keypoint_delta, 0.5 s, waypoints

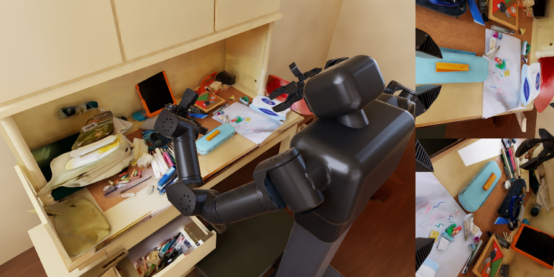R 284 777 1118, -81 59 0, -1 -1 100, 84. L -22 797 970, 51 67 54, 73 0 -69, 37. Camera 930, 0 66 75, 100 0 0

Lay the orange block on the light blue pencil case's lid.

R500500500500500495500500504 L483490473497498503504499497
